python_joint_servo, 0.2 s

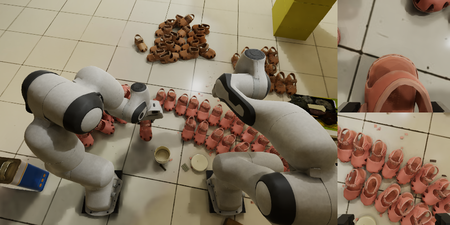R joints 1 -39 -1 -159 -1 120 44, 323 -312 322, -1 -1 -100, 3 -100 1, 78. L joints -16 4 -16 -158 -9 158 13, 308 108 106, -11 -2 -99, 13 -99 1, 61. Camera -182 -6 1109, 48 -1 -88, 0 -100 1
right.servo_j([0.009, -0.686, -0.010, -2.782, -0.019, 2.089, 0.768])
right.gripper.move(0.078)
left.servo_j([-0.282, 0.075, -0.287, -2.764, -0.149, 2.751, 0.232])
left.gripper.move(0.061)

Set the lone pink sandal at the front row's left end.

left.servo_j([-0.331, 0.203, -0.287, -2.589, -0.068, 2.677, 0.144])
left.gripper.move(0.057)
